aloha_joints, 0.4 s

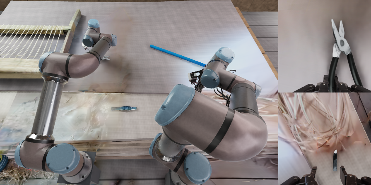R joints 59 -93 122 -117 -82 -96, 440 -344 242, 5 13 -99, -91 41 0, 47. L joints 85 -23 43 -110 -83 -89, 871 367 43, 2 13 -99, -99 10 0, 13. Camera -140 -29 1063, 55 2 -84, 6 -100 2
[1.478, -0.408, 0.753, -1.916, -1.443, -1.551, 0.15, 1.035, -1.630, 2.134, -2.050, -1.439, -1.678, 0.54]

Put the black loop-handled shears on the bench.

[1.471, -0.619, 1.040, -1.991, -1.443, -1.558, 0.00, 1.035, -1.630, 2.134, -2.050, -1.439, -1.678, 0.54]
